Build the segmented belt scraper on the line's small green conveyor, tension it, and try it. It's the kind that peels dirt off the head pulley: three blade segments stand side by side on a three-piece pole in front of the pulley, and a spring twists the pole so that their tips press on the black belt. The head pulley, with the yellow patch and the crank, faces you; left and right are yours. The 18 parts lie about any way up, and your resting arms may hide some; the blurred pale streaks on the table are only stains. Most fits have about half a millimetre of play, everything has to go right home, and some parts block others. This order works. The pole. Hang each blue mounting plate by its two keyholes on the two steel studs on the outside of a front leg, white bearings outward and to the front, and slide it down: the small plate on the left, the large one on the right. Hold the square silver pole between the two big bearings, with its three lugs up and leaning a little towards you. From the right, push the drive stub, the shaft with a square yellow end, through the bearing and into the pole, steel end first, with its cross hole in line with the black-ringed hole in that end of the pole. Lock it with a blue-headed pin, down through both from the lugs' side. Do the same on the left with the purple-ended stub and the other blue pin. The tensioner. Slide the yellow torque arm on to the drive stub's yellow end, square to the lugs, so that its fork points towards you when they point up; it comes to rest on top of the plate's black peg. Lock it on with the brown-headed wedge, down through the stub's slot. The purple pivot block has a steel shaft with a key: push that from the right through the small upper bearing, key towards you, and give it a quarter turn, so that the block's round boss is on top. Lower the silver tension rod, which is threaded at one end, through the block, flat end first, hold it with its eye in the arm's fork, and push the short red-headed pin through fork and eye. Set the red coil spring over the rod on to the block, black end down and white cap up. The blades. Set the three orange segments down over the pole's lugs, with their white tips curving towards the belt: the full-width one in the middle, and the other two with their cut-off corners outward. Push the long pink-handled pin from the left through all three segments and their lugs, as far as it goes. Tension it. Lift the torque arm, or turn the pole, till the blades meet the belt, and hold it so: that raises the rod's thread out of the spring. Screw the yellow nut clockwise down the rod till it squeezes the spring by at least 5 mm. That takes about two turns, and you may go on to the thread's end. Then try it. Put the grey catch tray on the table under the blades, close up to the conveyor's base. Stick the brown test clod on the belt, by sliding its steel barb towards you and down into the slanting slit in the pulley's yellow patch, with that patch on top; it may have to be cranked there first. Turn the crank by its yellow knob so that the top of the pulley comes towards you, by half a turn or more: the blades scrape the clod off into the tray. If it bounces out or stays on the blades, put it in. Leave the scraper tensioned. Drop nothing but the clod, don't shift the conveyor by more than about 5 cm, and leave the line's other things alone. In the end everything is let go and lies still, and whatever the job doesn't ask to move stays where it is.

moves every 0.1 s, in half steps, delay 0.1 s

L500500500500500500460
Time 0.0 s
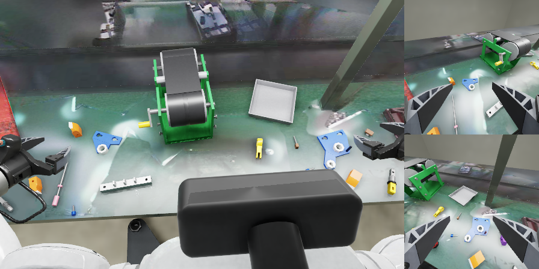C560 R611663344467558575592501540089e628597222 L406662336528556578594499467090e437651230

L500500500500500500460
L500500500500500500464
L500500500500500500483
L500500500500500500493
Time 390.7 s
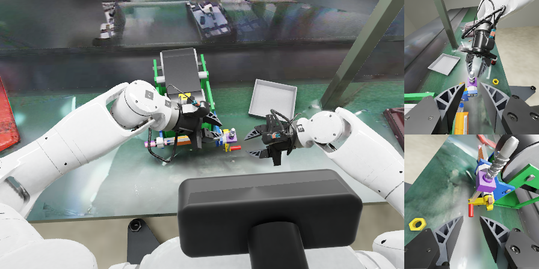C560 R535696353432571518487464592035e613632271 L513669349576563516515508401039e408617281

L442538472498482480500e460506425
L425542462498476478500e453496408
L409540453498472476500e450482398
L398536446498470476500e452466398
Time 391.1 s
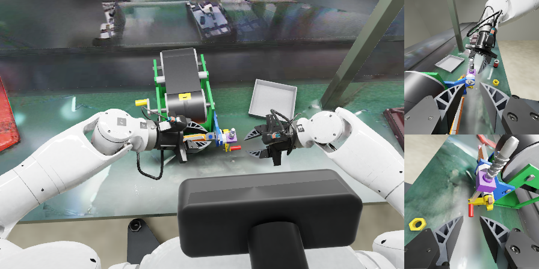C560 R535696353432571518487464592035e613632271 L502673345582549528529506404039e400616267

L392528444500468480500e457450404
L392518444499468484500e462438417
L402510446499470488500e471434434
L415504453499474492500e480436452
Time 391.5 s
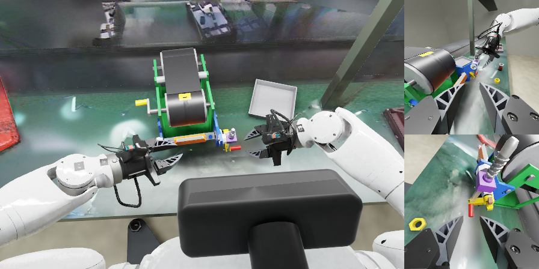C560 R535696353432571518487464592035e613632271 L482675336581535547550502413039e392607250

L437500461496482494500e486448469
L462502475498490498500e493466483
L485504489e496486494
L496502496
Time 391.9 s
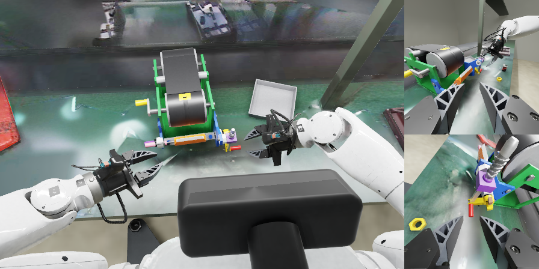C560 R535696353432571518487464592035e613632271 L471674330577532556559500419039e389598244

L500502498
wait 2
R500500498500498498500e502496502
R503500492501494492500e505488508
R505502484501486486500e513476519
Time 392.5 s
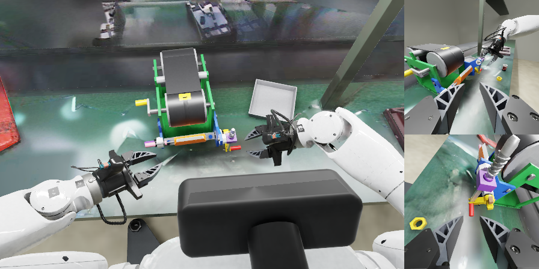C560 R536697352433572518486464592035e614631272 L471674330576532556559500419039e389598244

R514502477502478480500e518464527
R531506468500474472500e522452530
R549508464498472468500e524444528
R567512461497474464500e526438524
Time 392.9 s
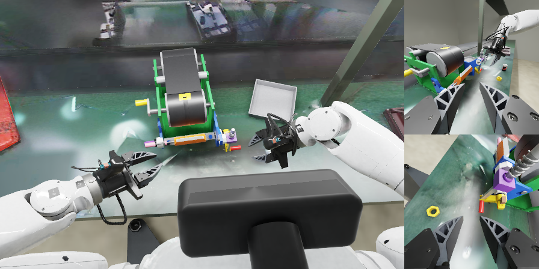C560 R540698347443582508467468589035e618623276 L471674330576532556559500419039e389598244

R585512460495478462500e527434516
R598510455493482463500e527434508
R606508454493486465500e528436500
R606506454492490467500e525442494
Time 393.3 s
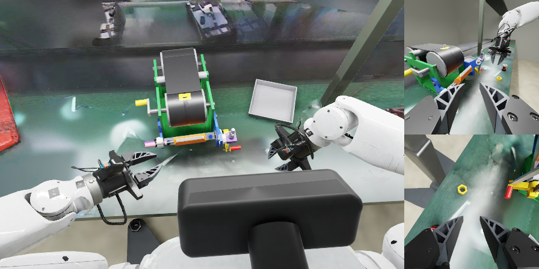C560 R558700339465594497449483584035e623611279 L471674330576532556559500419039e389598244

R598502457492492471500e521452490
R581500462492494477500e517462487
R561498469493498483500e513472489
R536498481497498490500e507482492
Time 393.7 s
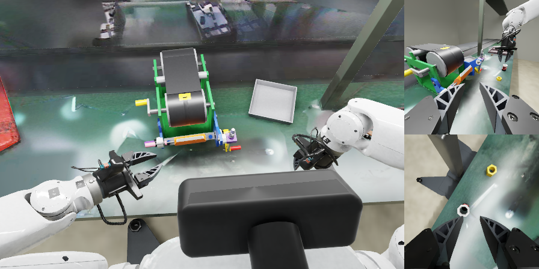C560 R576700330483598491443498582035e627602277 L471674330576532556559500419039e389598244

R515498493e502492496
hold
hold
hold
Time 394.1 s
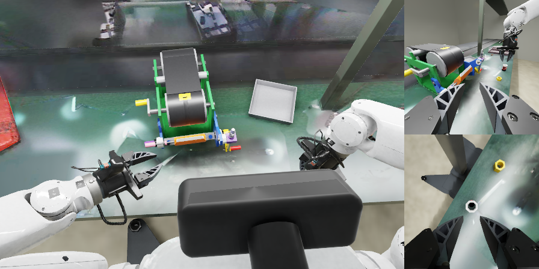C560 R579700329486598490443501582035e627600277 L471674330576532556559500419039e389598244

hold
R485514491500500500517
R475524482500502500517
R471526480500500502510
R479524484
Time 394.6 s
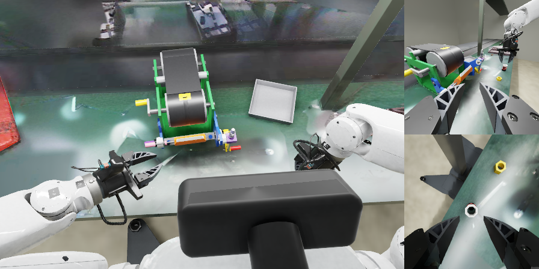C560 R577703327486599490444500583051e627601277 L471674330576532556559500419039e389598244

R485522489
R487522491
R490516495
R494514496
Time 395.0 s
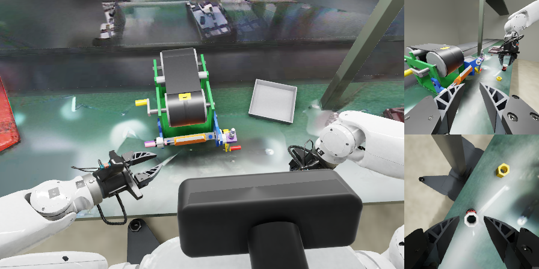C560 R574706325486598490443500582051e626603278 L471674330576532556559500419039e389598244

R496514498
R496516498
R496516498
R496516496
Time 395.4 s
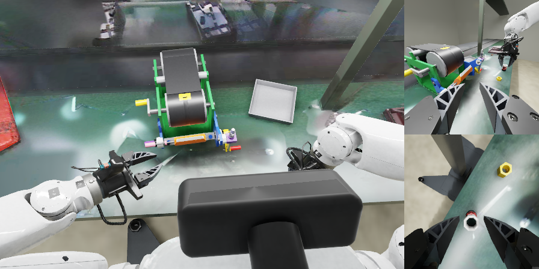C560 R574709325486598490443500582051e626604279 L471674330576532556559500419039e389598244

R496510498
R498506498
hold
hold
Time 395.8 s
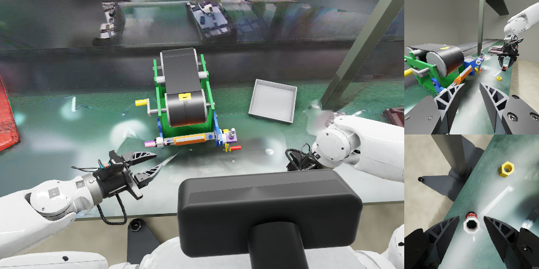C560 R573710325486598490443500582051e625604279 L471674330576532556559500419039e389598244

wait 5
R498500500500502500460
R500500500500502500460
R498500500500500500462
R498498500500500500473
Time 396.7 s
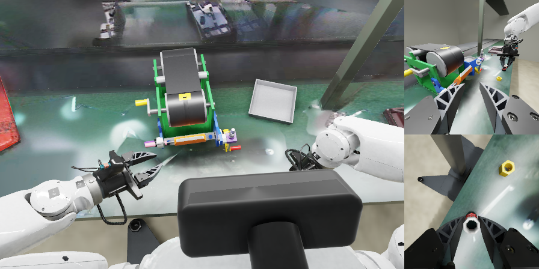C560 R574711325486599490444500583028e625605279 L471674330576532556559500419039e389598244

R498498500500500500473
R498500500500500500473
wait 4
R498466500
R500434500
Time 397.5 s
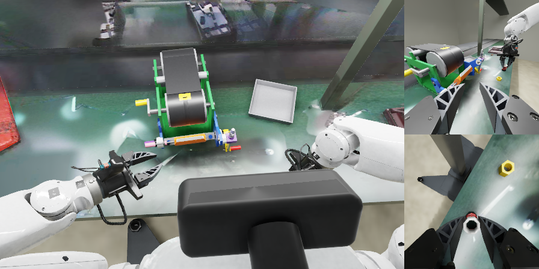C560 R573710324486599490444501583028e626604279 L471674330576532556559500419039e389598244

R501414508
R501414508
R502416506
R501416508
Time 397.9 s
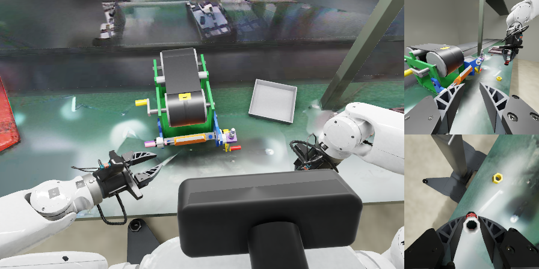C560 R573695324486598489444501583028e628599275 L471674330576532556559500419039e389598244

R502416506
R502414506
R502446506
R501480508
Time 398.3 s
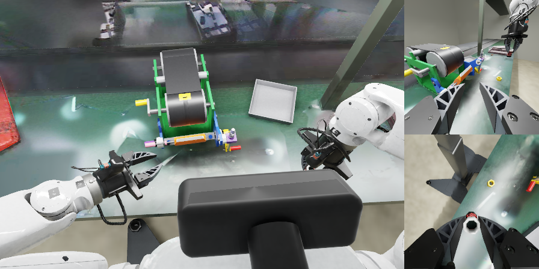C560 R573680324486599490444501583028e630594272 L471674330576532556559500419039e389598244

R502496502
R502496502
R502496502
R502496502
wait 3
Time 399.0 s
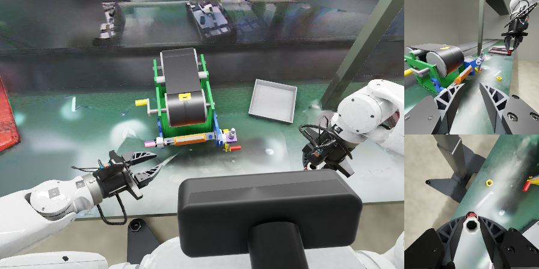C560 R573678325486599490444500583028e630594272 L471674330576532556559500419039e389598244

hold
R490500501500498502490e498502506
R457498507499494508490e490504525
R413494513497486518490e480504553
R378490519496480522490e466500578
R362482520494474522490e453490595
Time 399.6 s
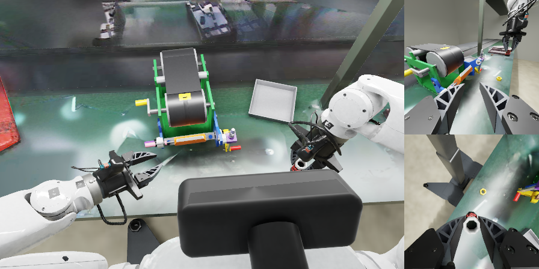C560 R562677327478597488440496580028e627594279 L471674330576532556559500419039e389598244

R354474515494470520490e438472606
R362468516497470514490e424448608
R381464515498470506490e410422601
R408464523502474496490e399402587
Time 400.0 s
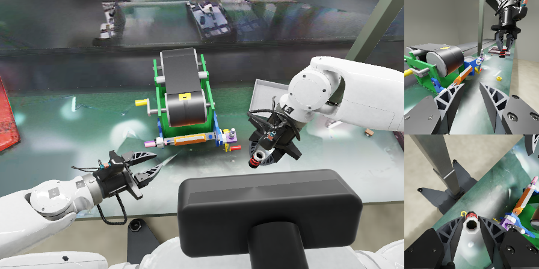C560 R533670330468592479426490567028e614586298 L471674330576532556559500419039e389598244

R435466535507482486490e393388566
R460466545511490483490e390382542
R482462557515494481490e396384518
R501462566520500479490e406394499
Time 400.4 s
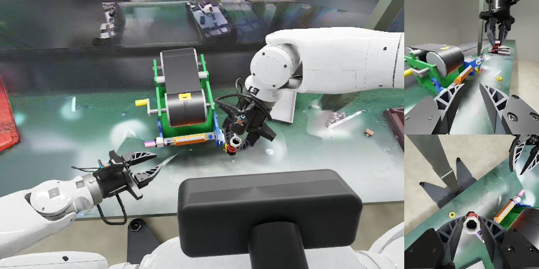C560 R520662337477595480419492558028e594565310 L471674330576532556559500419039e389598244

R507462567519504481490e419412488
R512468553517504485490e437436485
R509478535513502491490e463462487
R507492515504500494490e484486495
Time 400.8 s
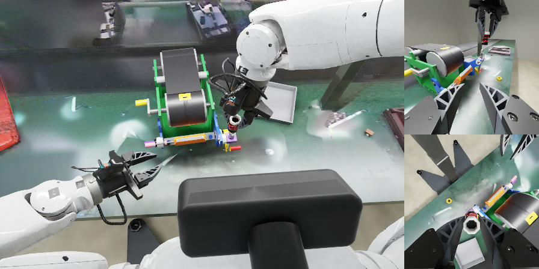C560 R520654348486599492419494559028e580549308 L471674330576532556559500419039e389598244

R504502504
R502504498
R500506496
R500504496
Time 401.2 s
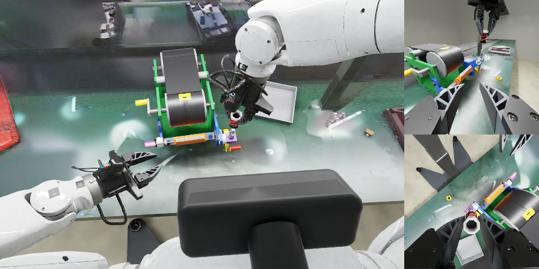C560 R521653350488599493419494559028e578548308 L471674330576532556559500419039e389598244

R500504498
R502504498
R502504498
R502504496
R502504496
R502504498
R502504498
R502504498
R502504498
R502512498
R500520500
R502522500
R502514500
R502512502
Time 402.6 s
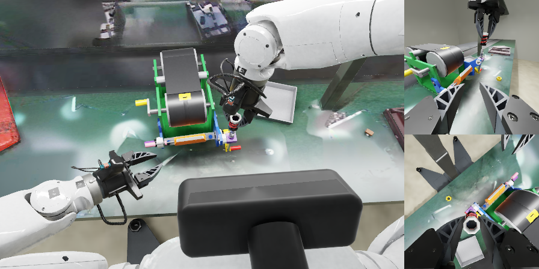C560 R521656350488599493419494559028e578549309 L471674330576532556559500419039e389598244

R500514502
R502516500
R502516500
R502512500
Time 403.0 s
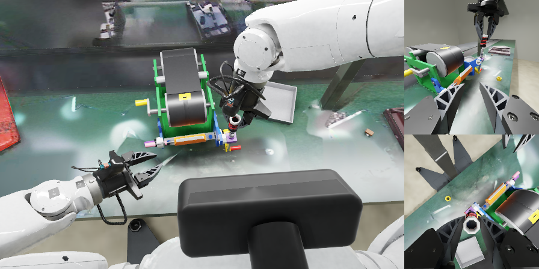C560 R520658350488599493419494559028e577550309 L471674330576532556559500419039e389598244

R502508500
R502504502
R502504502
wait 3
R502512500500502500490
R504520502502504502490
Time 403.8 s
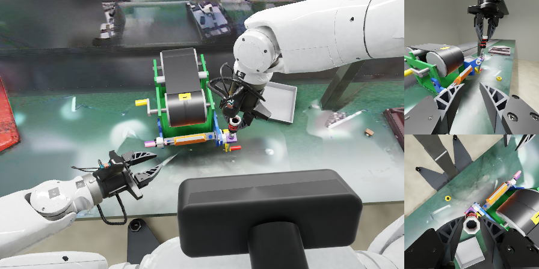C560 R521659350488599493420494559028e577550310 L471674330576532556559500419039e389598244

R504524500
R502522498
R502520498
R502518500
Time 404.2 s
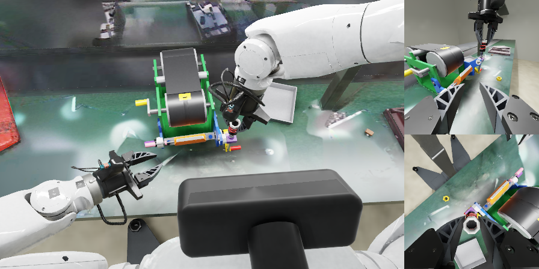C560 R521663350487599494420493560028e577552311 L471674330576532556559500419039e389598244

R500516502
R500508502
R500508502
R500510500
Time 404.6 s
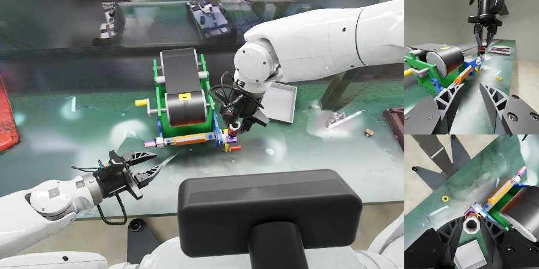C560 R521666350487599494420493560028e577554312 L471674330576532556559500419039e389598244

R500514500
R500510500
R500506500
hold
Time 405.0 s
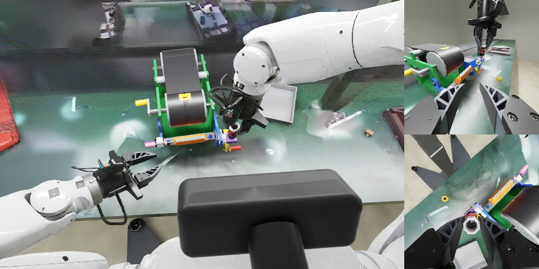C560 R521668350487599494420493560028e576555313 L471674330576532556559500419039e389598244

hold
hold
R500506500
R500512502
R500514502
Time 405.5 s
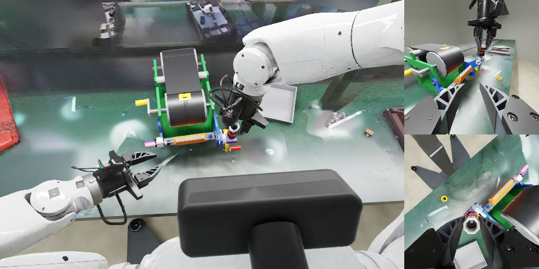C560 R521669351487599494420493560028e576555313 L471674330576532556559500419039e389598244

R500514500
R500510500
R500510500
R500510502
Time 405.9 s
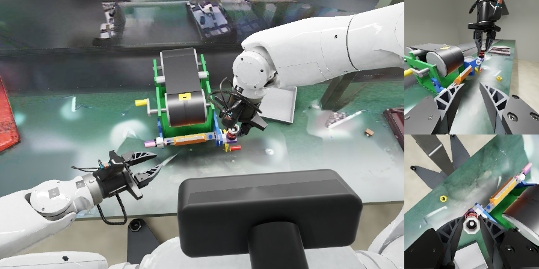C560 R521671351487599494420493560028e576557314 L471674330576532556559500419039e389598244

R500508500
R500504500
hold
hold
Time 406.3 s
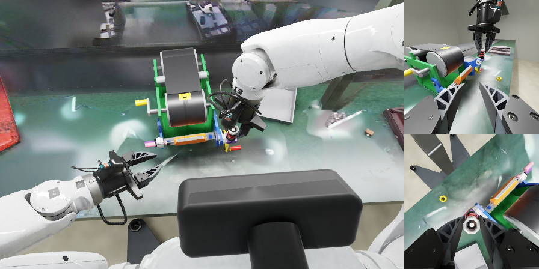C560 R521672351487599494420493560028e575557314 L471674330576532556559500419039e389598244

hold
R500500500500500500525
R500500500500500500525
R500500500500500500521
hold
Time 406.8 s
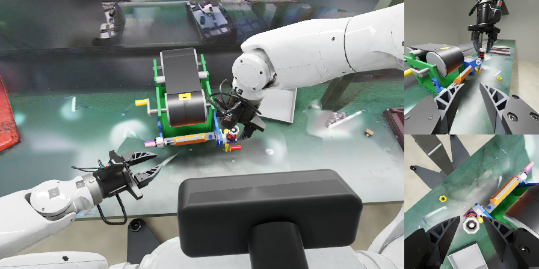C560 R521672351487599494420493560050e575557314 L471674330576532556559500419039e389598244

hold
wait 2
R502486502
R504472502
R506446504
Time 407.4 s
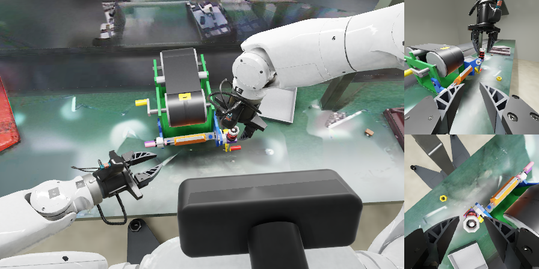C560 R521671351487599494420493560051e576557313 L471674330576532556559500419039e389598244

R506428502
R502448504
R498480502
R498498496
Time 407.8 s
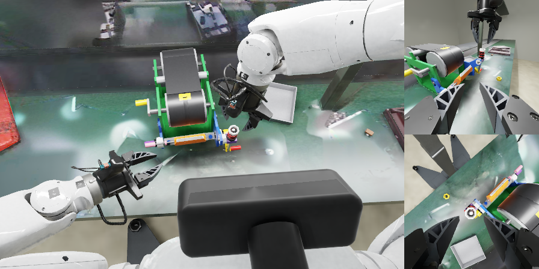C560 R522662352487599495421493560051e578552311 L471674330576532556559500419039e389598244

R498498496
R498498496
R498498498
R498498498
R498498498
R498498498
R498498498
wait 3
L500500500500500500460
L500500500500500500460
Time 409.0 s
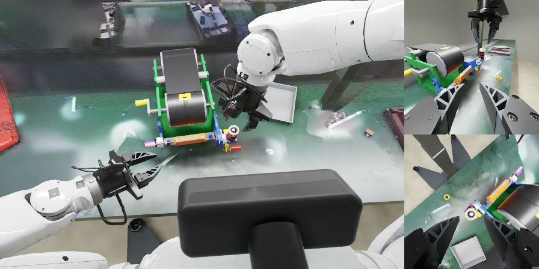C560 R522662352487599494420493560051e578552310 L471674330576532556559500419033e389598244

L500500500500500500474
L500500500500500500494
hold
hold
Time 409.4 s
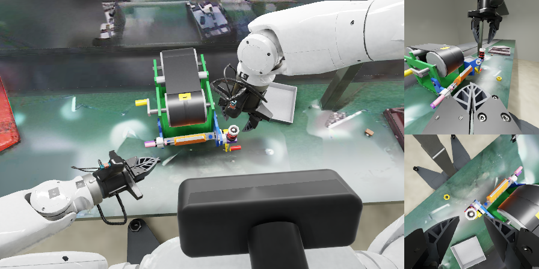C560 R522662352487599494420493560051e578552310 L471674330576532556559500419000e389598244

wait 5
L504502502498498500500e500504500
L513510509498494498500e504518500
L527520516498486498500e508536501
L538530523496480498500e514554501
L550532526496476496500e520568498
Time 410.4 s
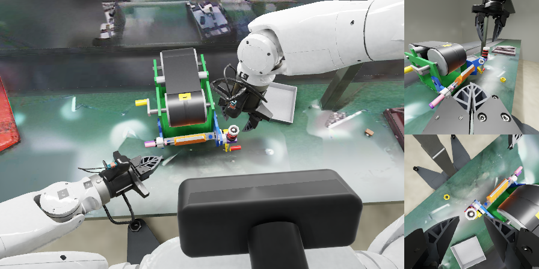C560 R522661352487599494420493560051e578552310 L474678333572533561565498424000e391603244

L554532528496472496500e529580494
L554532526494466498500e537586489
L548528526494462498500e545588483
L541522521496462500500e552586478
